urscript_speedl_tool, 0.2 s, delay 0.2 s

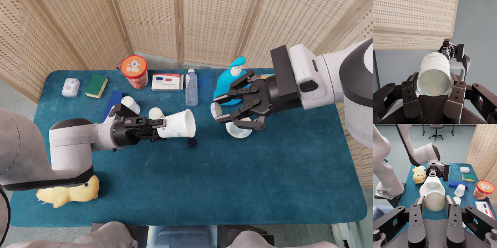R 82 415 201, -82 57 -1, -2 0 100, 37. L -54 509 190, 92 -38 -1, -38 -92 4, 55. Camera 849, 0 93 37, 100 0 0

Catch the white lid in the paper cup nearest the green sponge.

speedl(in_tool([0.000, 0.000, 0.000, 0.00, 0.00, 0.00]), a=5) # right
rq_move(175) # right
speedl(in_tool([-0.005, -0.001, 0.029, -0.15, 0.00, -0.01]), a=5) # left
rq_move(88) # left
